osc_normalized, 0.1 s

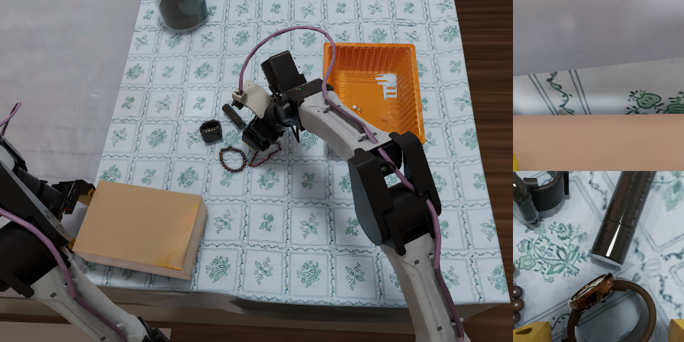R 492 97 37, 27 49 -83, 88 -47 1, 57. L 252 430 42, -7 -36 -93, 99 -13 -2, 80. Camera -29 20 842, 46 8 -89, 6 -100 -6

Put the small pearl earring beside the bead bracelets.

[0.002, -0.036, 0.059, 0.002, -0.005, 0.001, -0.21, -0.003, -0.037, -0.001, -0.003, 0.000, -0.017, -0.69]
